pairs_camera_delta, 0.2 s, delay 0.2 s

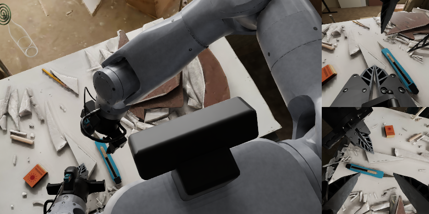R -167 90 852, -35 58 74, -66 -71 24, 78. L -212 167 869, -5 -42 91, 100 -6 2, 0. Camera 905, 0 -36 -93

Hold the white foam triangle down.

R: position x=-32 y=+21 z=+29 rotation rx=+0.5 ry=-0.3 rz=-7.4 | L: position x=+1 y=+1 z=+0 rotation rx=+0.0 ry=+0.1 rz=+0.0 grip=+1
